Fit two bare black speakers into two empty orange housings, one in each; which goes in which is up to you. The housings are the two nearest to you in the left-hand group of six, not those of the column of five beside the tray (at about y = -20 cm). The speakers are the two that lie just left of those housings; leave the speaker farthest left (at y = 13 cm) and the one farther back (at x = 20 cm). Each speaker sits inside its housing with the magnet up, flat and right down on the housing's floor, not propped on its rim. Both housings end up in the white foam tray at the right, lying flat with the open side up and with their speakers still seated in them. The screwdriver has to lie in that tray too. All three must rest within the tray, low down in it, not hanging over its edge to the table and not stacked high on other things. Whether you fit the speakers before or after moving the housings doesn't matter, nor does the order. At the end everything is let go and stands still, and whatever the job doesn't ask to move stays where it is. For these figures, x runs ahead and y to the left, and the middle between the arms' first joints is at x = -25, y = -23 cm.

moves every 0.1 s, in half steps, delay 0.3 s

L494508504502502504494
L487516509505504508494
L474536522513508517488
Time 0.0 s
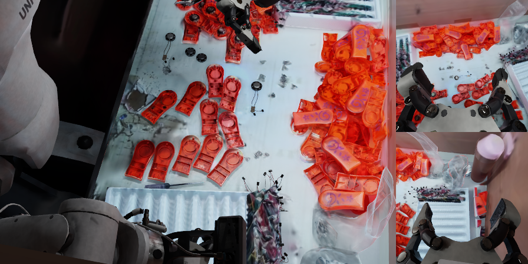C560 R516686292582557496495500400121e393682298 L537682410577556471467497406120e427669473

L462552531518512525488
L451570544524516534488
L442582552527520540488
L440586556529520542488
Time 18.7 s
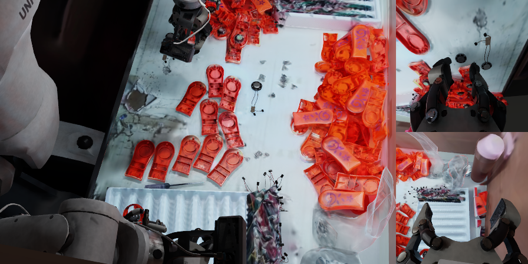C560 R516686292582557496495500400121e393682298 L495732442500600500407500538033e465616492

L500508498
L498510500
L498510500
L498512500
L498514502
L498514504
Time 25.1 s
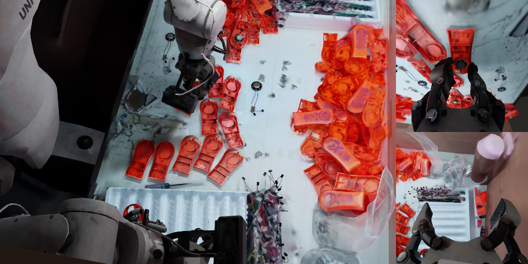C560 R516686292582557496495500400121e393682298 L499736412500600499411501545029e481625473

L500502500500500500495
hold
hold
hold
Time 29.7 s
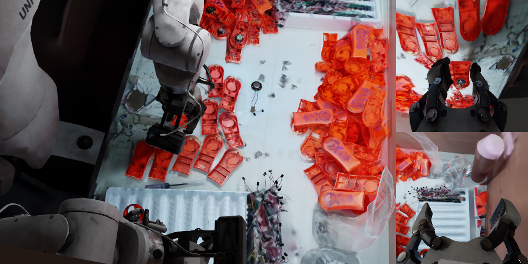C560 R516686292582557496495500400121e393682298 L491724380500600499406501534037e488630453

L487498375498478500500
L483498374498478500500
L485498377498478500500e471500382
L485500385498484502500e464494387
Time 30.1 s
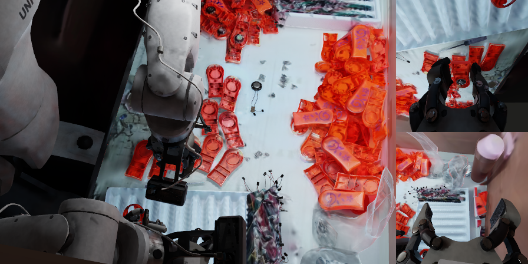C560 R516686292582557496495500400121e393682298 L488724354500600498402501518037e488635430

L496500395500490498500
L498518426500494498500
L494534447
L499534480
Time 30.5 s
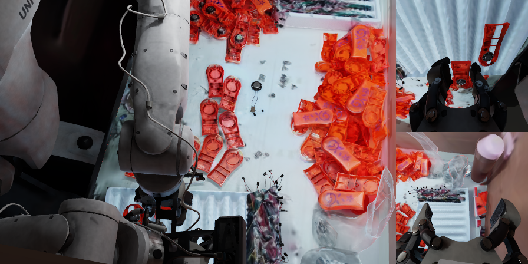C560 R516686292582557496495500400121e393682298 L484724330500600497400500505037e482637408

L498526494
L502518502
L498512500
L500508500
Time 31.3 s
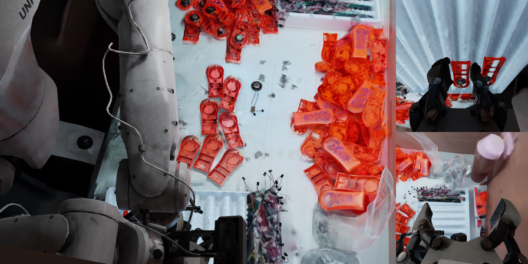C560 R516686292582557496495500400121e393682298 L484731320500600496400501503037e473639395

hold
L500500500500500500514
L500500500500500500514
L500498500500500500510
hold
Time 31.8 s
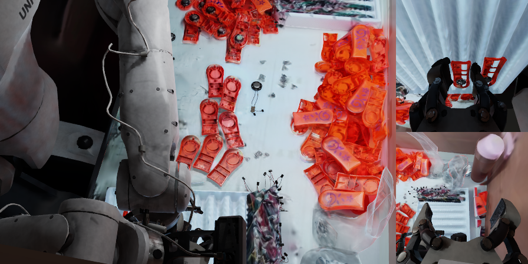C560 R516686292582557496495500400121e393682298 L484731320500600496400501503038e473639395

L500488506
L501478510
L505468518494494502500
L506464527486488505500
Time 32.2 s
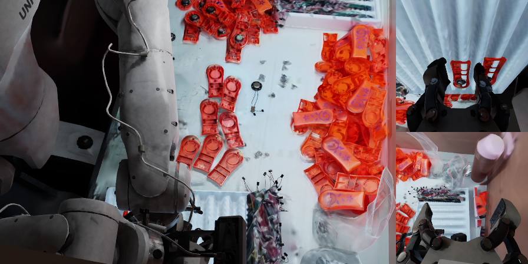C560 R516686292582557496495500400121e393682298 L483731321500600497400501504050e474639396

L508474529473474510500
L506482523463464515500
L500492526462462519500
L500494526464462521500
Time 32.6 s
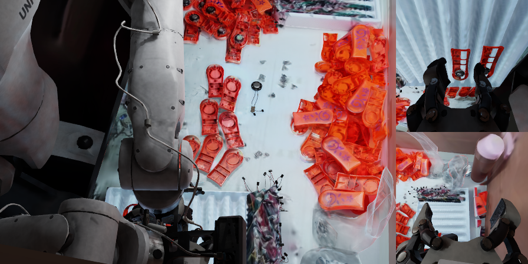C560 R516686292582557496495500400121e393682298 L484726325499599489400498496050e480639407

L500496528466462526494
L502496530468460528494
L504498532472458530488
L503498534476458532488
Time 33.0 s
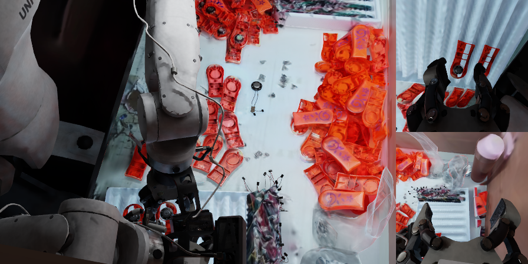C560 R516686292582557496495500400121e393682298 L485724329493592461406481472049e483646430

L505498536484456533488
L507498539490456533488
L507498537500454532488
L509498539508452531489
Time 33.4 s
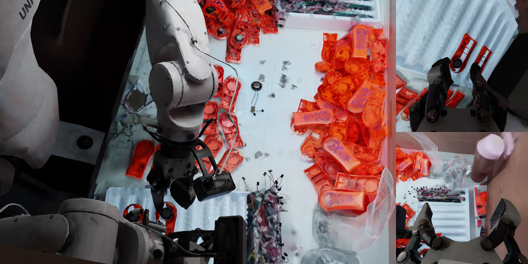C560 R516686292582557496495500400121e393682298 L486724336488580442425454452034e476653447

L507494535514454527494
L509496537520454524500
L508496533525456518500e480518499
L506498533529456514500e483520487
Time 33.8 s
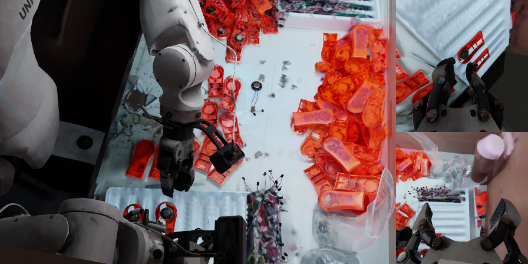C560 R516686292582557496495500400121e393682298 L488724344491579440458442430019e470657456

L502500522527460510500
L503502518528464506500
L507506517526472502500e621368465
L518516529532470498500e606378454
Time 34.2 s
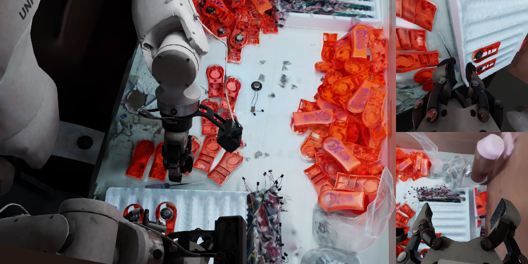C560 R516686292582557496495500400121e393682298 L489725352498589455492455411018e468659456

L521520536532472496500e576408455
L522518534529478494500e549436462
L518508521516490495500e526466478
L510500505
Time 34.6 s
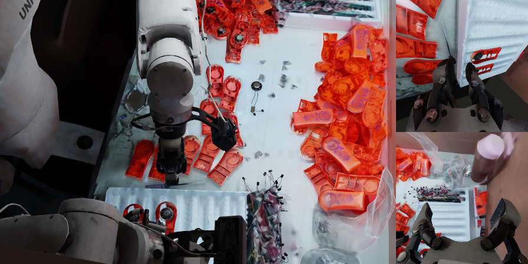C560 R516686292582557496495500400121e393682298 L488726352500593464508464407018e479648452

L504498500
hold
hold
hold
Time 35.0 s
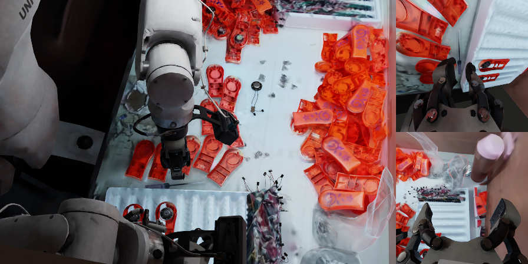C560 R516686292582557496495500400121e393682298 L490728355504596473514473405018e485641447

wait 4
L502506498502500500494
L504510498506500500494
L504510500
L506510500506500500500e518472475
L506514500508500501500e520466469
L512508501506500496500
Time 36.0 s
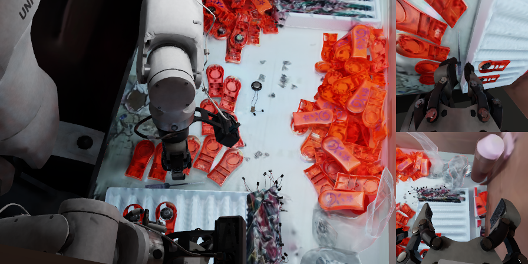C560 R516686292582557496495500400121e393682298 L490729355504597475514475404013e485640445

L508510501504500498500
L506512500506500500500e512478473
L504510500e514468471
L512508501506500496500
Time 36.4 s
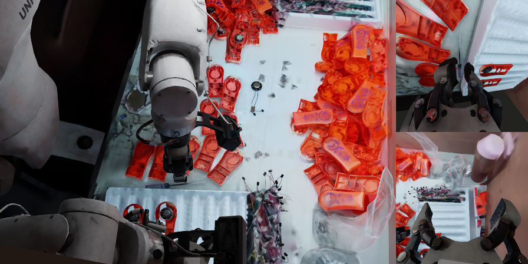C560 R516686292582557496495500400121e393682298 L491731354504598479514478403012e488636441

L510512503508500499500
L504510500e508478473
L504510500506500500500e510470469
L512512503508502499500
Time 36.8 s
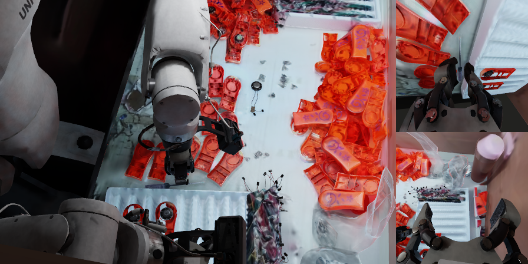C560 R516686292582557496495500400121e393682298 L492733354503598482514482403012e490633436

L508510501
L504510502
L502514502e506476474
L498514502e506470470
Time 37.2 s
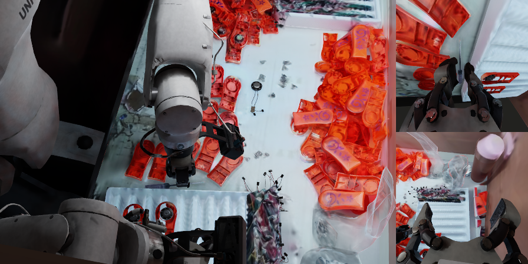C560 R516686292582557496495500400121e393682298 L492735354503599486514486402012e491629430

L508508505
L506510504
L502510502
L500510502e501484480
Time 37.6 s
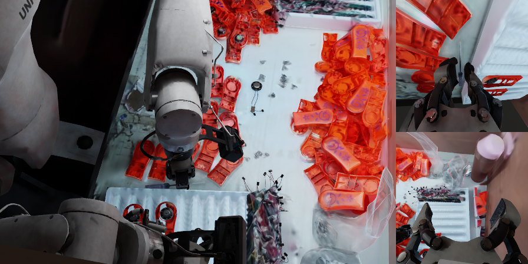C560 R516686292582557496495500400121e393682298 L492737354503599486514486402012e491626427

L496508500500500500495e502480476
L506504502502500498495
L504502502502500500494
L502502502500500500495
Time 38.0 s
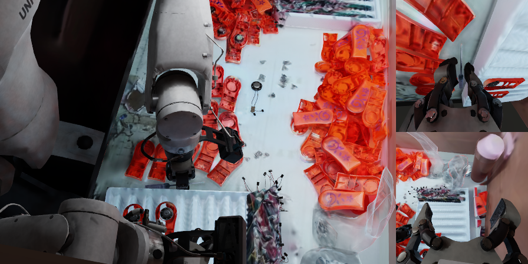C560 R516686292582557496495500400121e393682298 L492739354502599486514486402011e491625425

hold
hold
hold
L502500502500500500504
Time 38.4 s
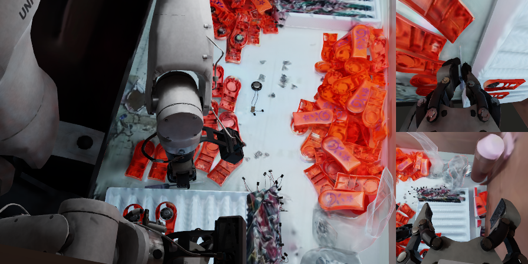C560 R516686292582557496495500400121e393682298 L492739354502599486514486402002e491624423

L502492502
L502484504
L502464506
L501446508
L508432497498508500500e510436503
L515426485498516500500e507426490
L531454462496536498500
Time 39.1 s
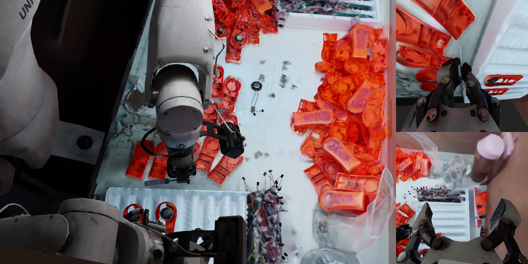C560 R516686292582557496495500400121e393682298 L492734356502599487514486402002e492620425

L536486443494550500500
L539502437494552502500
L545504437494554500500
L545504437494554500500
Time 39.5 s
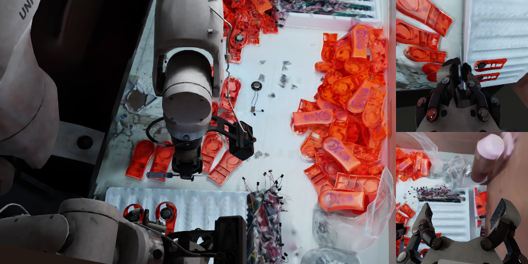C560 R516686292582557496495500400121e393682298 L496724350498599483494483402002e492610421

L543506437494552500500
L536512443494548500500e464568439
L532516446494544502500e450590440
L517526457494526504500
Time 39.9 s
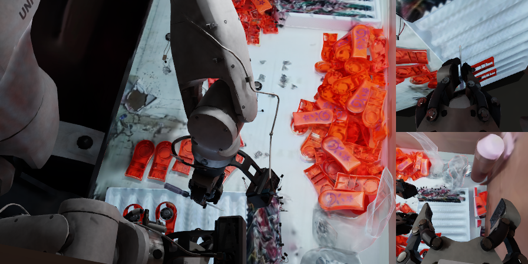C560 R516686292582557496495500400121e393682298 L503724336489597481455478413002e487613406

L510536471496512500500
L505534490
L498524496
L498516500
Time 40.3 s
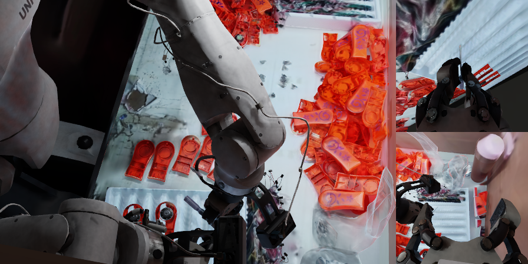C560 R516686292582557496495500400121e393682298 L509727327483597481433475430002e479627395

L496510498
L494508496
L494506496
L494502496
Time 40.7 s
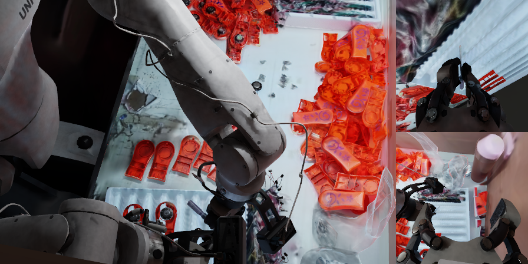C560 R516686292582557496495500400121e393682298 L510732327484597481432476431002e472635391

L494502496
L494502496
L494502496
L494502496
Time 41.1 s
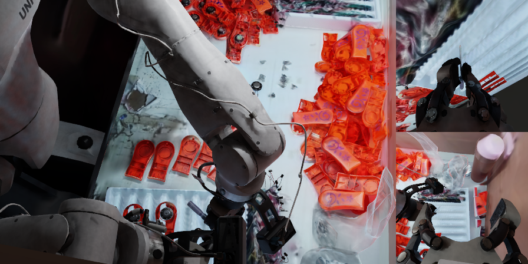C560 R516686292582557496495500400121e393682298 L510732327485597481432476430002e471636391

L494502496
L496502496
hold
hold
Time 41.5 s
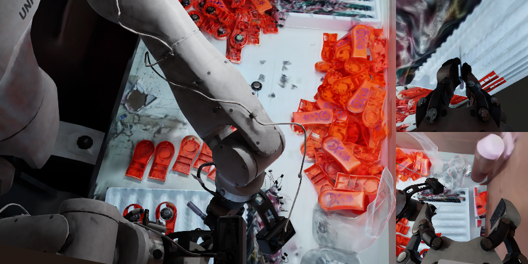C560 R516686292582557496495500400121e393682298 L509732327484597481432475431002e471636391

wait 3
L500500500500500500518
L500500500500500500518
L500498500500500500512
L506500504
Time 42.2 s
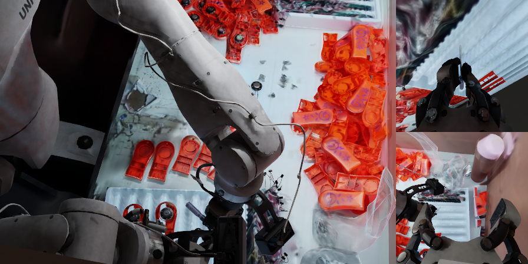C560 R516686292582557496495500400121e393682298 L509733326484597481433475431005e471636391

L506492506
L506484506
L509460517500500500540
L508440523500500500540
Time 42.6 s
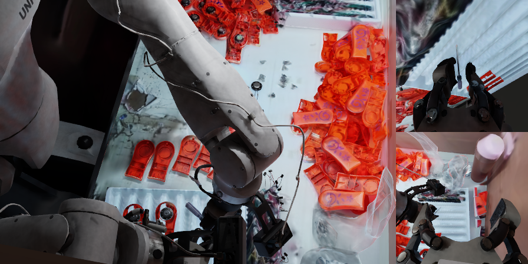C560 R516686292582557496495500400121e393682298 L508732326483597480433474431018e473635392

L516438549500502498527
L515446565498502498508e559448597
L515460565e542466587
L507466545
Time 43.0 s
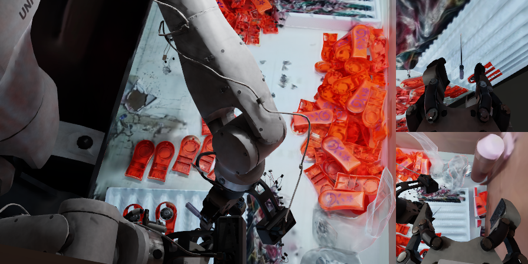C560 R516686292582557496495500400121e393682298 L509725330483597481433475430055e483625401

L506476531
L508484521
L503490508
L504494502
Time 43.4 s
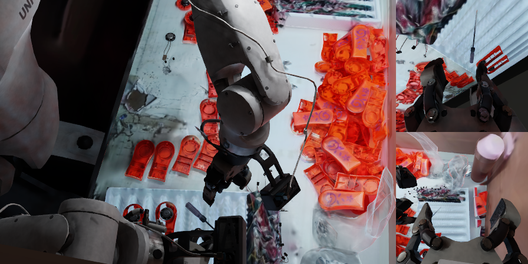C560 R516686292582557496495500400121e393682298 L511718342483597481433475431059e490618415

L504496498
L504496498
L504496498
L504496498
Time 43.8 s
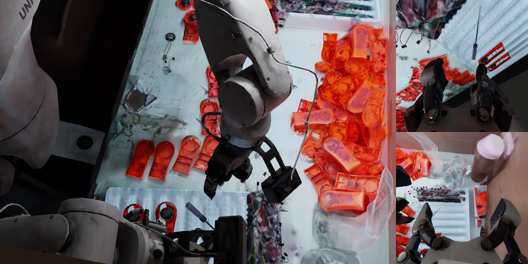C560 R516686292582557496495500400121e393682298 L511717344484597481433475431059e491616418

L504496500
hold
hold
hold
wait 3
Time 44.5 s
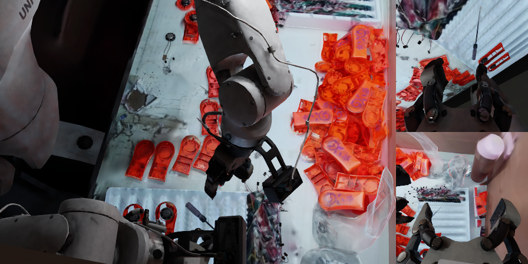C560 R516686292582557496495500400121e393682298 L511716344484597480433475431059e491616418

hold
hold
hold
hold
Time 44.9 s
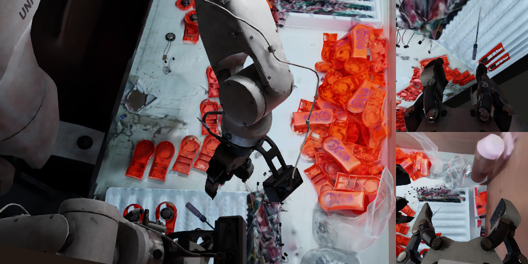C560 R516686292582557496495500400121e393682298 L511716344484597480433475430059e491616418

hold
hold
hold
hold
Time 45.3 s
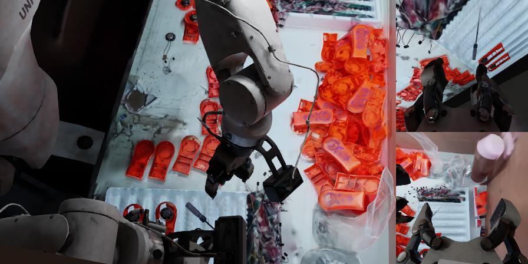C560 R516686292582557496495500400121e393682298 L512716344484597480433475430059e491616418

done
